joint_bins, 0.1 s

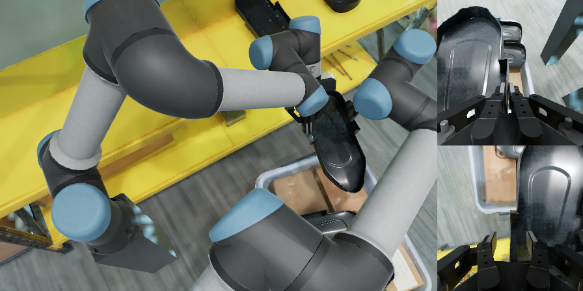R joints -160 -34 41 -97 -90 122, 748 158 171, 0 0 -100, -98 21 0, 42. L joints -182 -53 91 -115 -128 109, 620 209 123, -19 -61 -77, -96 28 0, 4. Camera 186 -28 1004, 19 33 -92, 87 -50 0

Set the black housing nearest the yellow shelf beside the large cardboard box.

128 128 128 128 128 128 127 128 128 128 128 128 128 0
